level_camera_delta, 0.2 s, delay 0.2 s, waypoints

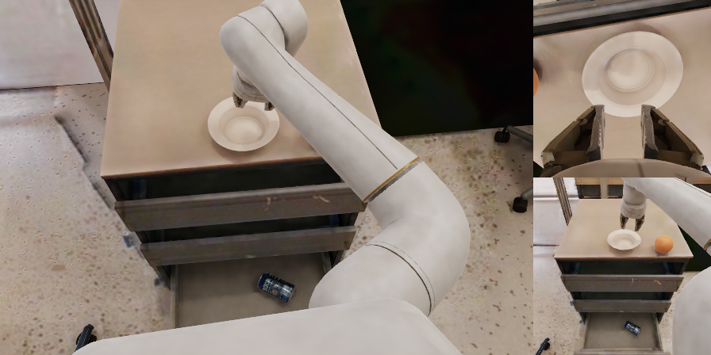R -22 658 594, -11 94 32, -99 -12 2, 40. Camera 760, 0 84 54, 100 0 0

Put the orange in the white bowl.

R599488477503474493499
